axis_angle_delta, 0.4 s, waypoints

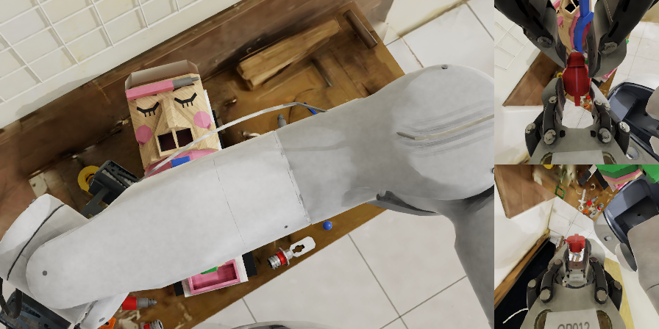R 290 168 332, 9 16 -98, -71 -68 -17, 25. L 279 191 288, 67 -58 -46, -71 -68 -17, 45. Camera 175 1 1114, 25 -6 -97, -25 -97 0

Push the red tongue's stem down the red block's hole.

right position: 0.0 0.0 0.0; rotation: -0.44 -0.48 0.76 0.1; gripper: 0.9
left rotation: -0.50 -0.51 0.70 0.1; gripper: 5.9
